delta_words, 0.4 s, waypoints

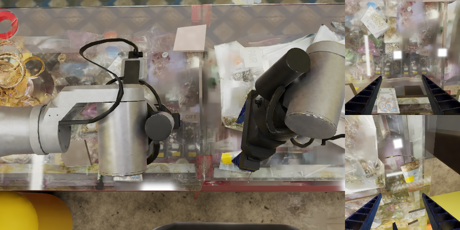R 98 819 146, -21 97 -8, -16 -12 -98, 80. L -87 829 195, 2 95 31, 100 -2 0, 79. Camera 893, -4 97 24, 100 4 0

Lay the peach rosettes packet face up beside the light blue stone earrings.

R right 1 up 14 away 27 tipnear 4 cw 8 tipleft 10 open 1 L right 46 up 5 away 91 tipaway 13 cw 3 open 1
